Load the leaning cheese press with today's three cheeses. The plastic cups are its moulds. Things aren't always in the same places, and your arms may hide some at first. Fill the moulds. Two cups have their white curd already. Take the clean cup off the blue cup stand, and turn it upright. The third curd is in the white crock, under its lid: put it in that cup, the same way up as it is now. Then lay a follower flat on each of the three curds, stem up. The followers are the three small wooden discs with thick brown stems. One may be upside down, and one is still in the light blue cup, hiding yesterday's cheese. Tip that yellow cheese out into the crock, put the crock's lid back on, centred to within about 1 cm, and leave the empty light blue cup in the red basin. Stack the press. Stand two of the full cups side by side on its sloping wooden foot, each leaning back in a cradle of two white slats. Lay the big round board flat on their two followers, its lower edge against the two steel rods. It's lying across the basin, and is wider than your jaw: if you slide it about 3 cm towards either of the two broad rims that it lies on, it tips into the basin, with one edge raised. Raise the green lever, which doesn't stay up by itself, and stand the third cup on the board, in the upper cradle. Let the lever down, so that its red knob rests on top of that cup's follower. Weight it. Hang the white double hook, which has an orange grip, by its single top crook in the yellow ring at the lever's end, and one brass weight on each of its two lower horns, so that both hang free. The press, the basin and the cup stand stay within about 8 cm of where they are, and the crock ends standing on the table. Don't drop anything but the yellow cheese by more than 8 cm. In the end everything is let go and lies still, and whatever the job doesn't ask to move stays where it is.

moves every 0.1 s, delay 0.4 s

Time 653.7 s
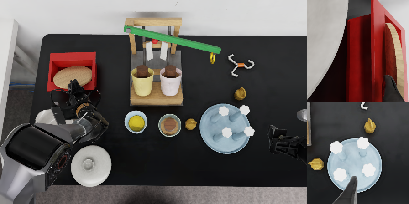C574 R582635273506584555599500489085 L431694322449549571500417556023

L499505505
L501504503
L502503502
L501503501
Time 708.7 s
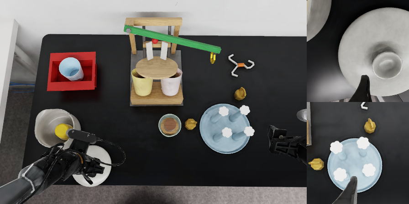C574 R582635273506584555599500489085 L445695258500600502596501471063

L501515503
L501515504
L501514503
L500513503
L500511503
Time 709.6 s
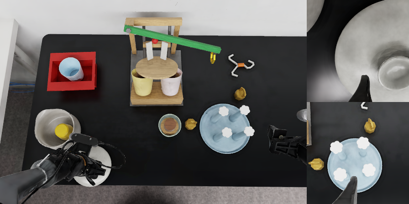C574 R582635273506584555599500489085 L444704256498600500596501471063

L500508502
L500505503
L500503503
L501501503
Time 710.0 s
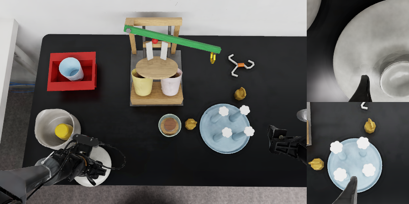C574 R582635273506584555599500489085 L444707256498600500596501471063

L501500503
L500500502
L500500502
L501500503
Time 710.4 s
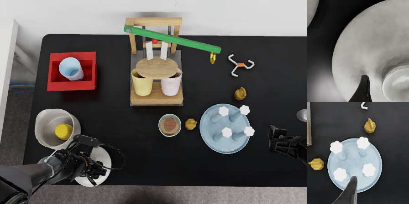C574 R582635273506584555599500489085 L444708256498600500596501471063

L501500503
L500500502
L500500502
L500500502
L501500503
L501500503
L500500502
hold
hold
L500500502
L500500502
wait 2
L500500501500500500463
L500500501500500500463
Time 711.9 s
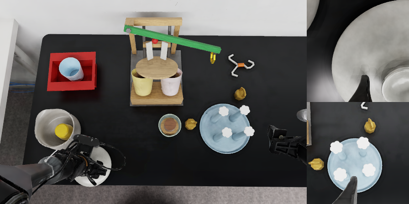C574 R582635273506584555599500489085 L445708256499600501596501471063

L500500500500500500477
L500500500500500500489
L500500500500500500489
L500500501500500500489
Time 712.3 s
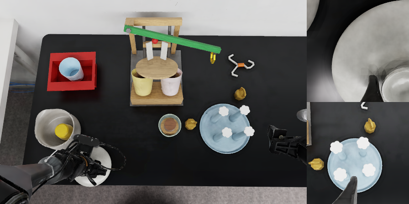C574 R582635273506584555599500489085 L445708256499600501596501471044

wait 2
L501482501
L501464501
L500445503
L499435506500501499490
L494435515501501498490
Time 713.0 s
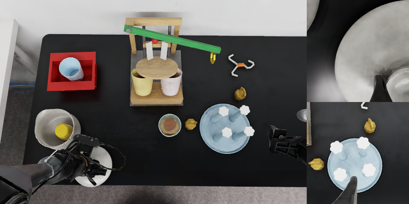C574 R582635273506584555599500489085 L444708256499600501596501471039

L489437522
L482453528501500499490
L478467530
L476477530
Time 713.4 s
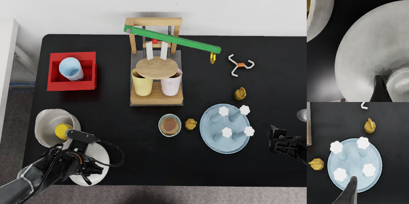C574 R582635273506584555599500489085 L444695257499600502595502470039

L473486531
L471493530499499500490
L469499530
L478499522
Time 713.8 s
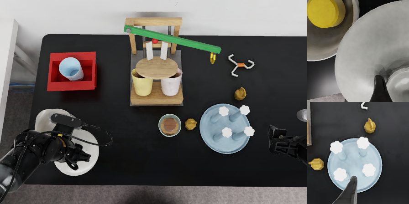C574 R582635273506584555599500489085 L438678267499600503596502470039

L479503520
L480507518
L480509519500500500490
L483507518
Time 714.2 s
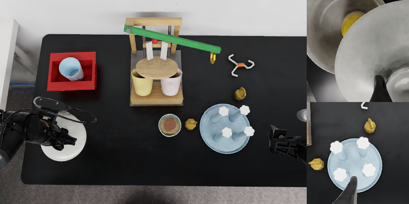C574 R582635273506584555599500489085 L428677277499600503596502472039

L489503516
L493504513
L495506511
L496507510
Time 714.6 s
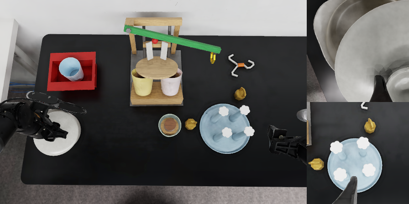C574 R582635273506584555599500489085 L421680281499600500596501472039

L496506510
L496505509
L496505509
L497505509
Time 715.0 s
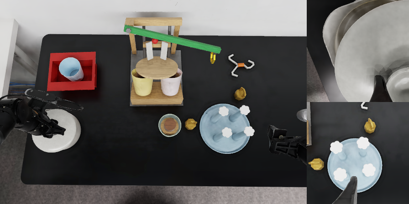C574 R582635273506584555599500489085 L419683283499600500596501471039

L497504508
L498501507
L499498506
L500497506
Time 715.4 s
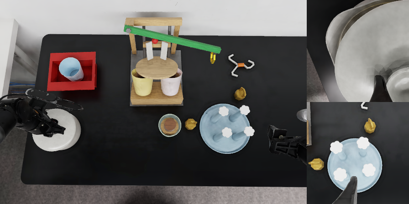C574 R582635273506584555599500489085 L418686284498600500596501471039

L500497506
L500497506
L500497505
L500497505
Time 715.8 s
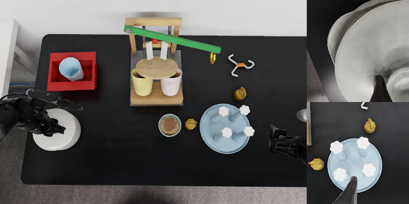C574 R582635273506584555599500489085 L417687285498600500596502471039

L500497505
L500497505
L500497505
L500498504
L500498504
L500498503
L500498503
L500498503
L500498503
L500498502
L500499502
hold
L500499502
L500499502
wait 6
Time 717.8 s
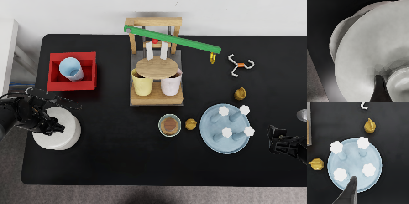C574 R582635273506584555599500489085 L417687286499600501596501471039

hold
L499502500499500499490
L497505499
L497505499499500498490
L498506499
L499508498
L499508498
L499505498
L500504496
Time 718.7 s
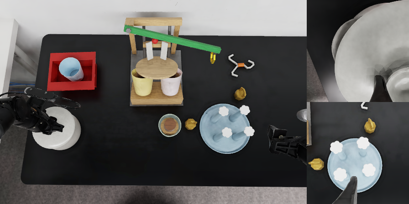C574 R582635273506584555599500489085 L416688286500600501596500472039

L500503496
L500503496
L501502496
L501502496
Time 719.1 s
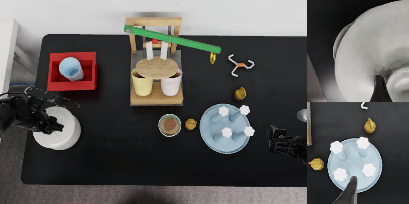C574 R582635273506584555599500489085 L416689287501600502596500471039

L501502496
L501502496
L501502496
L501502496
L501502497
L501501498
L500501498
L500501498
L501501498
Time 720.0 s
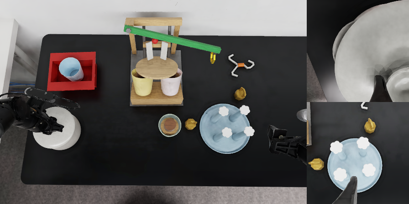C574 R582635273506584555599500489085 L416689287501600502596500471039

L501501498
L500501498
L500501498
L501501498
L501501498
L500501498
L500501498
L501501498
L501501498
L501501498
L500501498499500499517
L500501498499500499517
L500501498499500499512
L500501498
L500501498
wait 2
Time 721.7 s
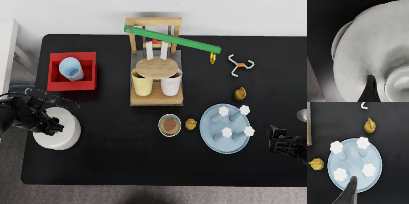C574 R582635273506584555599500489085 L416689287501600501596499472053

hold
L499486499
L500472499
L508465501504500500500
L516464504509500499500
L528476504514500497511
L540488502516500496511
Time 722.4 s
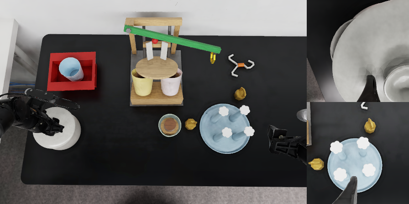C574 R582635273506584555599500489085 L416689286502600500596498472053

L537496502514499496506
L538499503515499495509
L540500502515499494508
L543501501516500493500
